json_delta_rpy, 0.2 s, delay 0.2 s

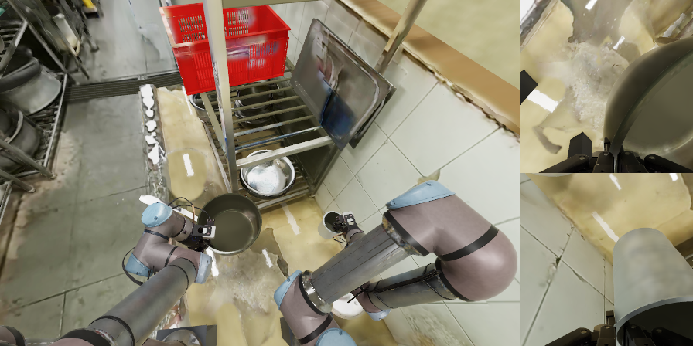R 417 -483 465, 57 -20 -79, 35 94 1, 8. L 339 138 560, -12 -38 -92, 83 -55 12, 4. Camera 133 -9 1432, 53 -8 -85, -8 -100 4

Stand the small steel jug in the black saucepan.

{"right": {"grip": 0.00}, "left": {"position": {"x": -24.4, "y": -35.5, "z": 13.5}, "rotation": {"roll": 0.0, "pitch": 1.4, "yaw": -1.0}, "grip": 0.00}}
